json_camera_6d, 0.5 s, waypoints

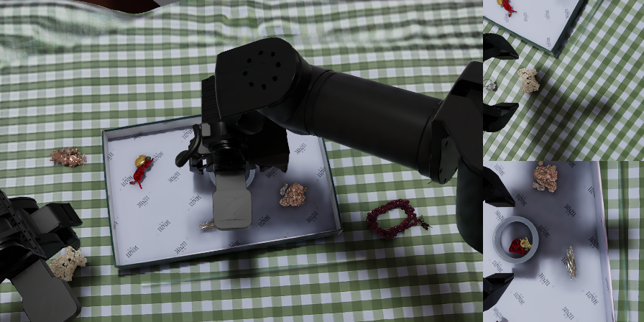R -16 8 914, 0 30 96, -100 6 -2, 85. L -262 130 803, 4 34 94, -79 58 -18, 62. Camera 904, 0 -30 -95
{"right": {"position": [-0.016, 0.008, 0.914], "rotation": [0.060, 0.953, -0.296, -0.998, 0.057, -0.019], "gripper": 0.085}, "left": {"position": [-0.262, 0.130, 0.803], "rotation": [0.606, 0.737, -0.298, -0.794, 0.581, -0.177], "gripper": 0.062}}

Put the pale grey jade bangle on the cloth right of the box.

{"right": {"position": [-0.015, 0.016, 0.936], "rotation": [0.060, 0.953, -0.298, -0.998, 0.058, -0.015], "gripper": 0.086}, "left": {"position": [-0.262, 0.130, 0.803], "rotation": [0.606, 0.738, -0.298, -0.795, 0.580, -0.178], "gripper": 0.063}}
